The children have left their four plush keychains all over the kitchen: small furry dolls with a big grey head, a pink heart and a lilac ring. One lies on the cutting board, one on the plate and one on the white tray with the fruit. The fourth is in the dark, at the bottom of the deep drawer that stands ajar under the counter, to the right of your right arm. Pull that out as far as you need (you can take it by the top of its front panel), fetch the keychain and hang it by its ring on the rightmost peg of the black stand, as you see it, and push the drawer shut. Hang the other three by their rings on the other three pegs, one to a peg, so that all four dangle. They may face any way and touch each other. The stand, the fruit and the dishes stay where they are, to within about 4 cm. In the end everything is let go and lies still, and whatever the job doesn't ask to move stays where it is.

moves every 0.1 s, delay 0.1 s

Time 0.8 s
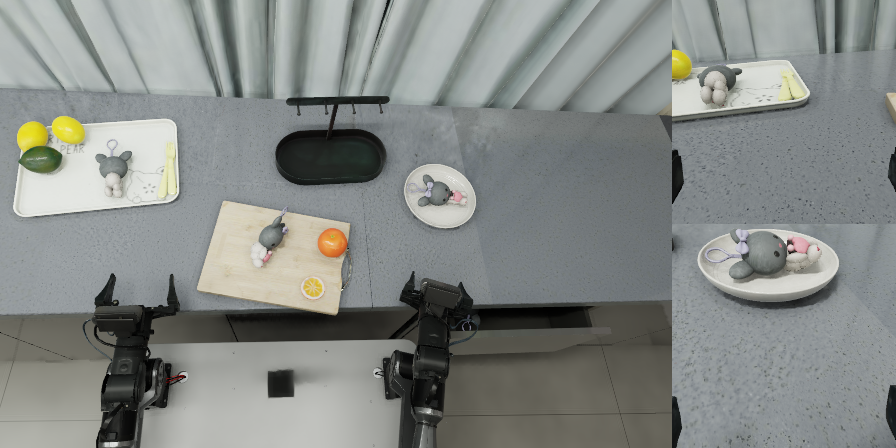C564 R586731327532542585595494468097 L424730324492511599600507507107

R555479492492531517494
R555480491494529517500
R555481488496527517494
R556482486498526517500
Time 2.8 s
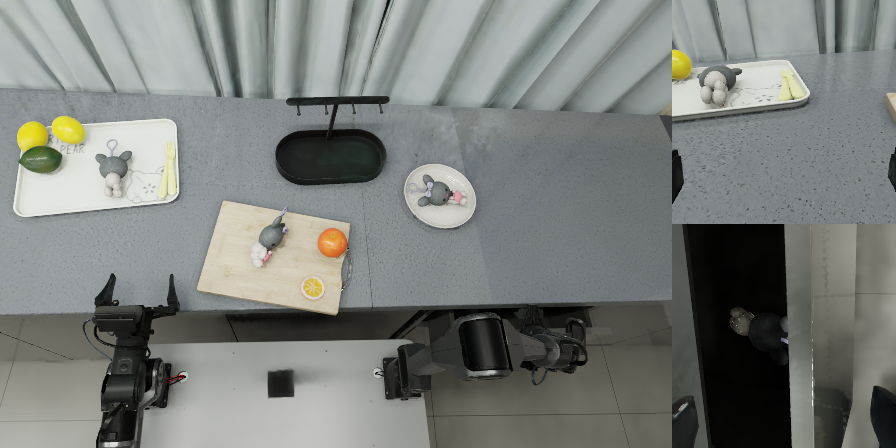C564 R640755303515592537502537407081 L424730324492511599600507507107

R497483506505498500500
R497483507504498500500
R497483507504498501500
R496483507504498501500
R496483507505497501500
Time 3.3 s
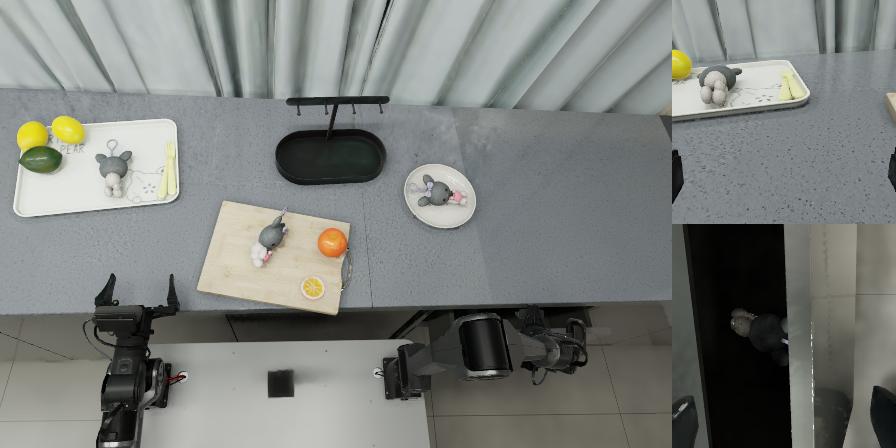C564 R640754303515591538502538407081 L424730324492511599600507507107

R497483507504497500500
R497483507504497500500
R497483507504497500500
R497483507504497500500
R496483507504497501500
R497483507504497501500
R497483507504498500500
R496483507504498501500
R496484507504497501500
R495483507504497501500
R496483507504497500500
R496483507504497500500
R496483507504497501500
R496484507504497501500
R496483507504497500500
R496483507504497500500
R496488507505497501500
R496492508505497500500
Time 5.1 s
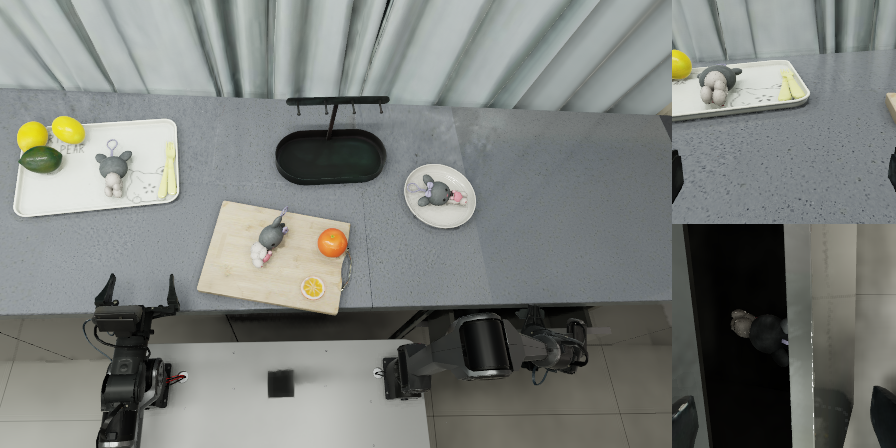C564 R641754303515591538502538407081 L424730324492511599600507507107

R495503509506498500491
R494513510506498501491
R495520511505499501489
R496522511505499500493
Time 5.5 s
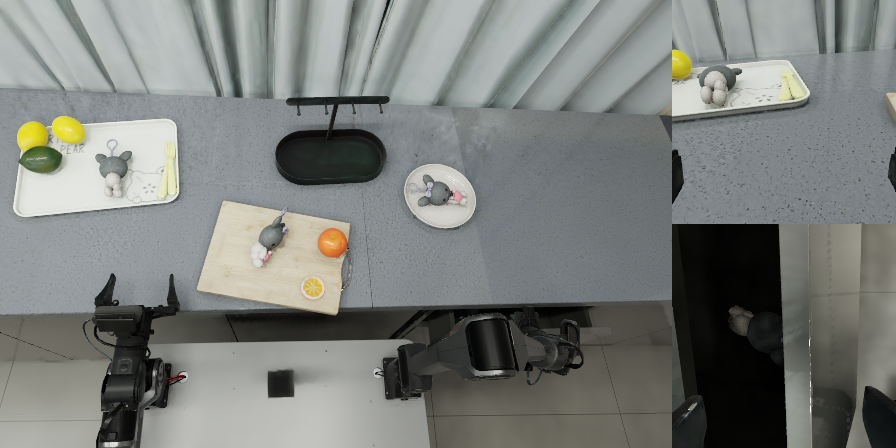C564 R640761303514591539502539408071 L424730324492511599600507507107

R497518512504498500492
R497514513504497499495
R498505512504496499500
R497499512504496500500
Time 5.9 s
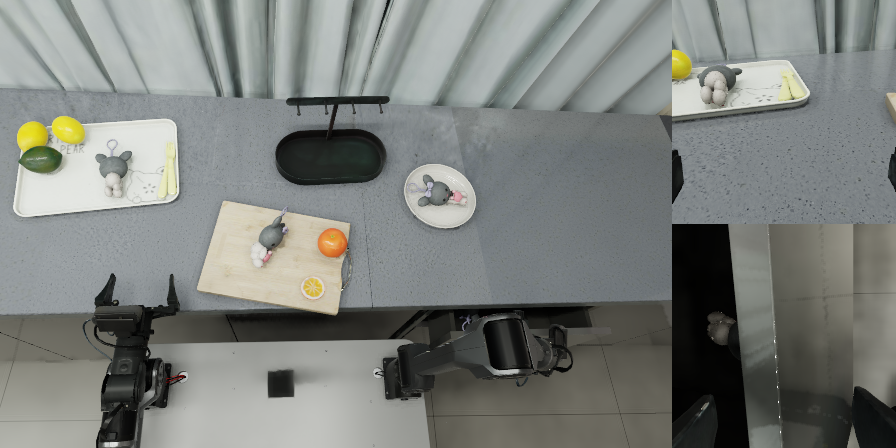C564 R640771304516591537501538407062 L424730324492512599600507507107

R498492511505497500464
R498489511505497500464
R498487511505497500479
R497487508505497501500
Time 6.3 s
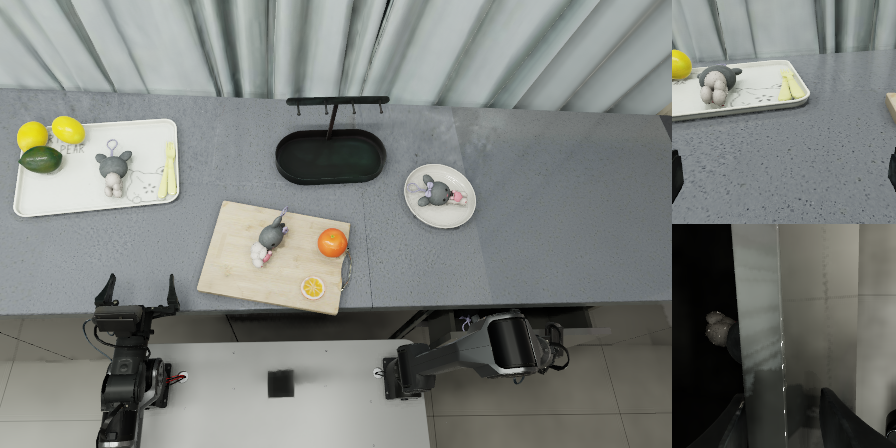C564 R640773305516591538502538407030 L424730324492512599600507507107

R497488508505497501500
R497488508505497501500
R497488507505497501500
R497488507505497501500
R497488507505497501500
R497488507505497501500
R498488507505497501500
R498488507505497501500
R497488507505497501500
R498488507505497501500
R498488507505497501500
R498488504505497501500
R498488501505497501500
R498488491505497501500
R498488483505498501500
R499488471505498501500
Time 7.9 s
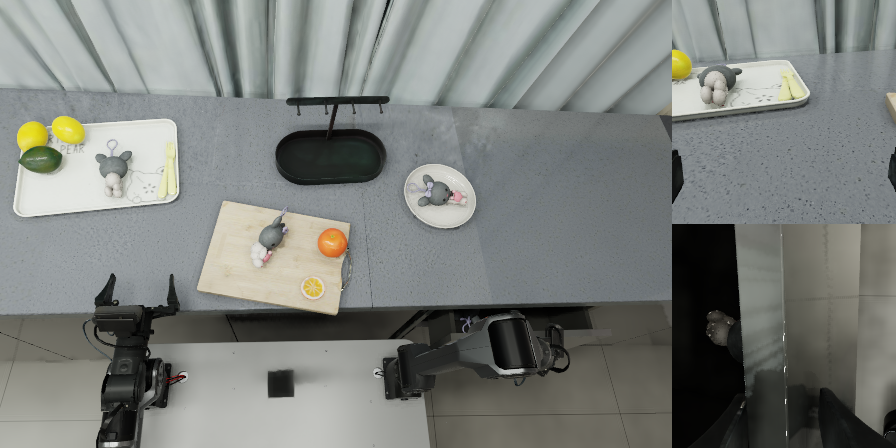C564 R640773303516591538503538408030 L424730324492512599600507507107

R499487463504499501500
R500487457504499501500
R500487454504499501500
R501487452504499501500
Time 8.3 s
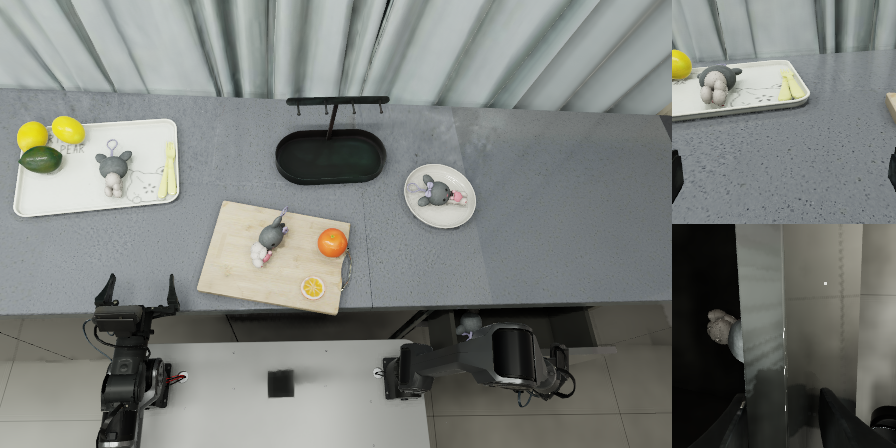C564 R640773291515591539504538408030 L424730324492512599600507507107

R502487452504499500500
R503487452504499500500
R503487451504499499500
R503487455504500499500
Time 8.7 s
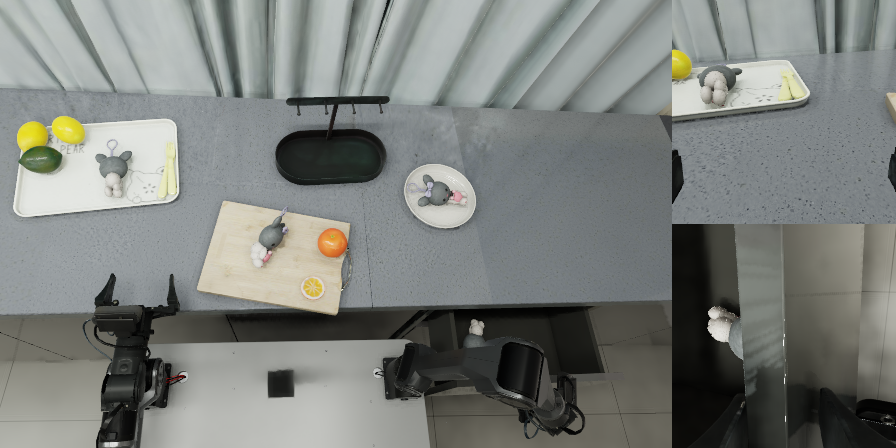C564 R640773275513591539504539408030 L424730324492512599600507507107

R503487458504500499507
R504487466504500499500
R504487472504500499500
R504487482503500499500
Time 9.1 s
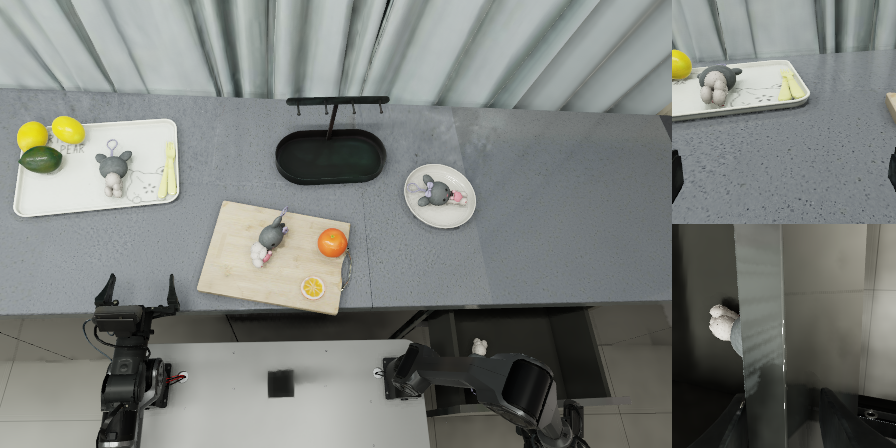C564 R640773262513591540504540408030 L424730324492512599600507507107

R505487489503500499500
R505487495504500498500
R505486498504500498500
R505487499504500498500
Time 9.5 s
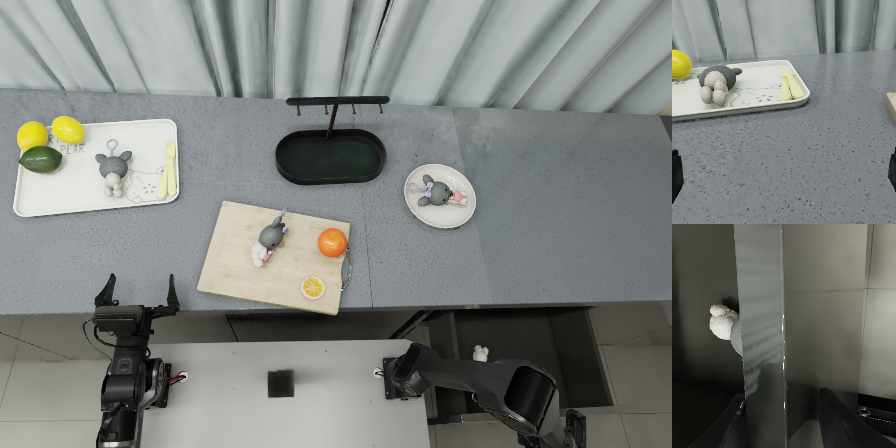C564 R640773258512591540504540408030 L424730324492512599600507507107

R505487500503500498500
R505487501503500498500
R505487501504500498500
R505487500504500498500
R505487500503500498500
R505487500503500498520
R505487501503500498520
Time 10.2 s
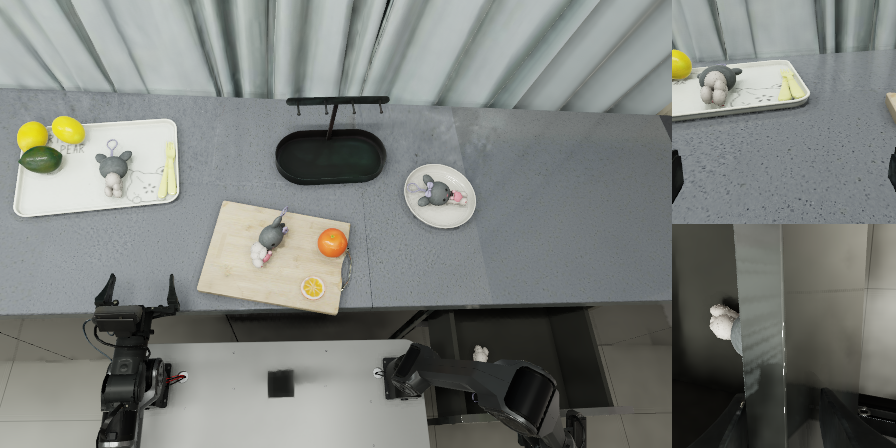C564 R640773258512591540504540408030 L424730324492512599600507507107

R504484502504500498511
R502480506505499498500
R502479506505499498500
R502480506506499499500
R502475506504501499500
R502469506503504499500
R502455505499511498510
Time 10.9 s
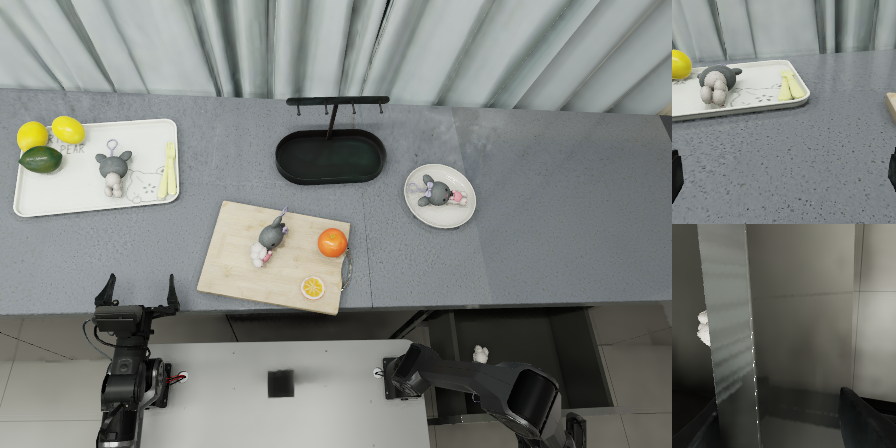C564 R641775256513592538501538407049 L424730324492512599600507507107

R502441505495515497510
R500433511493521497516
R499431518493525497511
R500449536496523502514
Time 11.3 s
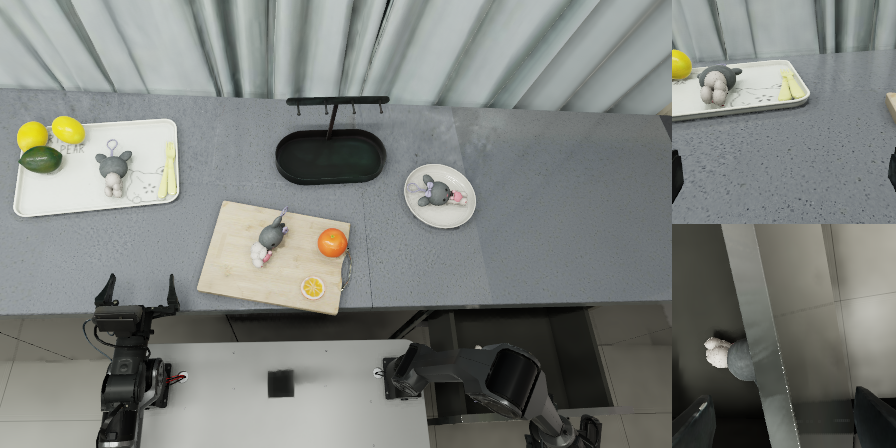C564 R643762255523594525483529406066 L424730324492512599600507507107

R501467551499520506509
R502485563502516509512
R503492566501515510508
R505499561500517510510
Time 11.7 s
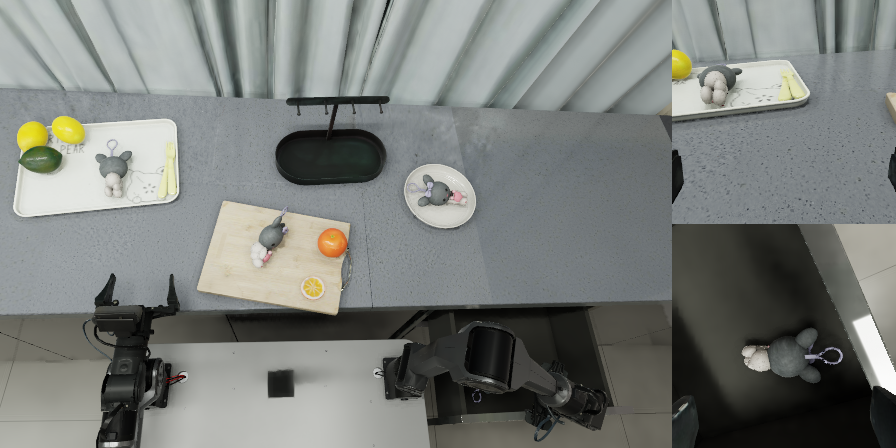C564 R644756272520597517461524411083 L424730324492512599600507507107

R505506556499519511507
R504517544497524512507
R505522534495527512500
R503533520492532513500
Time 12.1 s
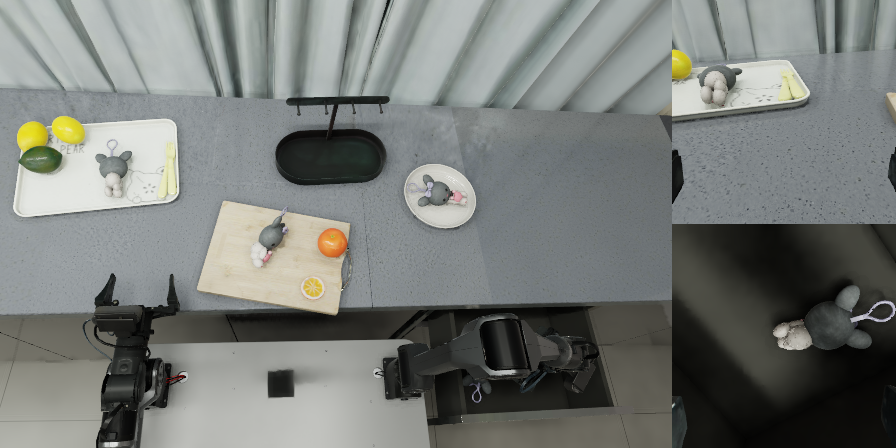C564 R644764290509599511439514422093 L424730324492512599600507507107

R502540509490535514500
R501545500489536513500
R500545495487536512500
R496538491487533510500
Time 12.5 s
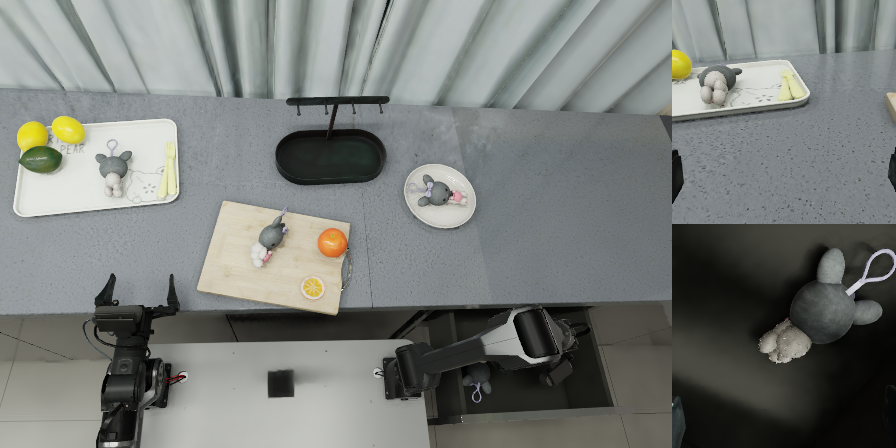C564 R643783295494600499413494450094 L424730324492512599600507507107

R493531489486531509500
R492520489488525507500
R493513489489520505500
R496503491491514504500
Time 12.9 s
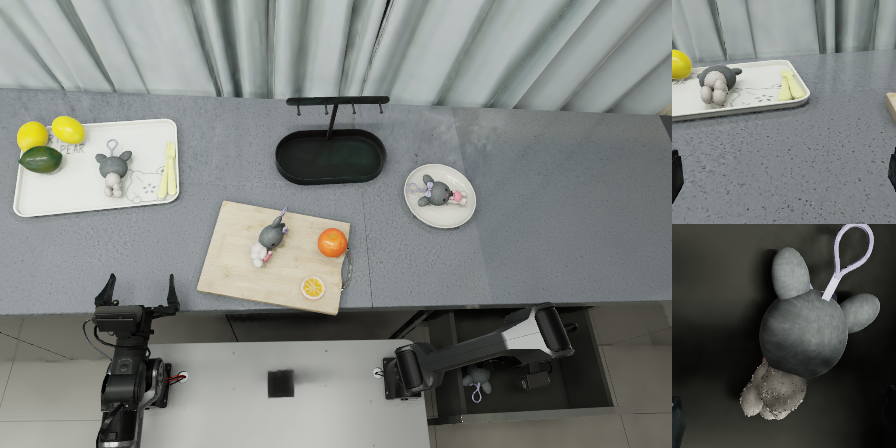C564 R641799293484598491403482483094 L424730324492512599600507507107

R498496492493509503500
R501488493494505502500
R502484494496502502500
R502482494496500502500
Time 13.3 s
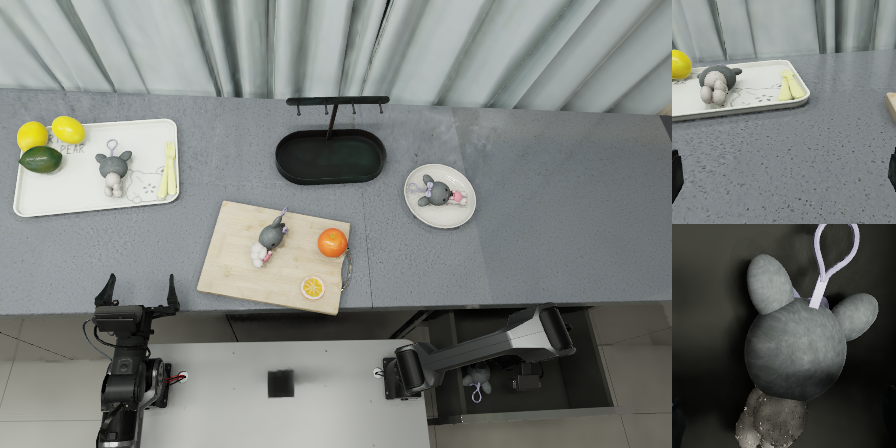C564 R639804292481597488402480495094 L424730324492512599600507507107

R502482495497499502500
R501482495497500502500
R501482494497500502500
R501481494497499502500
